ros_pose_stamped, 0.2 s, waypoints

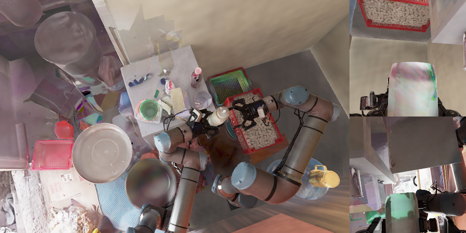R 422 -186 739, -1 98 -17, -99 0 10, 87. L 439 -134 753, 14 -95 -29, 99 15 0, 64. Camera 266 142 1705, 25 -9 -96, -31 -95 0
right_pose: {position: {x: 0.4215, y: -0.1857, z: 0.7390}, orientation: {x: -0.517, y: 0.566, z: 0.480, w: 0.426}}
right_gripper: {position: 0.0871}
left_pose: {position: {x: 0.4394, y: -0.1337, z: 0.7526}, orientation: {x: 0.525, y: 0.608, z: -0.389, w: 0.450}}
left_gripper: {position: 0.0640}

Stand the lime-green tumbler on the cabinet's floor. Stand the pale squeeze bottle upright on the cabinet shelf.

right_pose: {position: {x: 0.4288, y: -0.1870, z: 0.7621}, orientation: {x: -0.527, y: 0.549, z: 0.484, w: 0.432}}
right_gripper: {position: 0.0876}
left_pose: {position: {x: 0.4394, y: -0.1337, z: 0.7526}, orientation: {x: 0.525, y: 0.609, z: -0.389, w: 0.450}}
left_gripper: {position: 0.0240}
